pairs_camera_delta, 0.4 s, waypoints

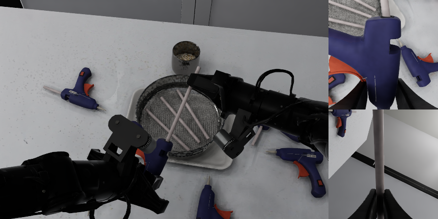R 55 -49 632, -82 -36 45, -37 -29 -89, 6. L -27 120 631, 50 12 86, 75 44 -50, 30. Camera 718, 0 -57 -82

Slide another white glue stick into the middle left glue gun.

R: position x=+0 y=+2 z=-14 rotation rx=+6.8 ry=+3.3 rz=-0.2 grip=-6 | L: position x=+1 y=-1 z=-1 rotation rx=+0.0 ry=+0.2 rz=-0.3 grip=-30
